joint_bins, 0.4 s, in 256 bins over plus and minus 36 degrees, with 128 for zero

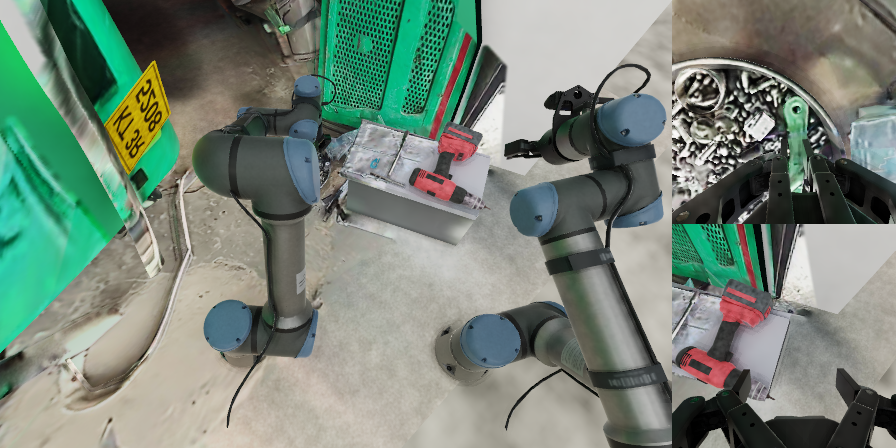R joints -73 -55 -113 -76 81 15, 378 -368 402, 47 -1 -88, -1 -100 0, 88. L joints -90 -121 -94 -54 90 -15, 638 169 30, 0 0 -100, 24 -97 0, 17. Camera -160 46 1068, 45 2 -89, 6 -100 0

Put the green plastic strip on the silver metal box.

128 128 128 128 128 128 255 128 134 132 118 128 128 0
